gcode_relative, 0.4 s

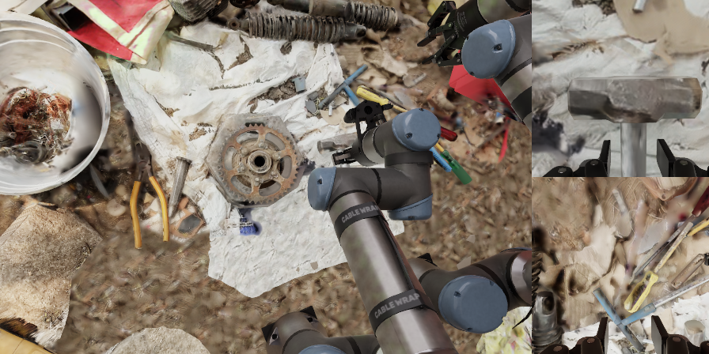R 543 -300 196, 0 14 -99, -99 17 2, 40. L 380 -101 37, 0 0 -100, -10 -100 0, 43. Camera 365 302 899, 5 -22 -98, -34 -92 19

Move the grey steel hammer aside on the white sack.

T1 G91 G1 X0.0 Y0.0 Z0.0 A0.0 B0.0 C0.0 S39.9
T2 G91 G1 X-0.2 Y0.0 Z-4.2 A0.0 B0.0 C0.0 S43.6
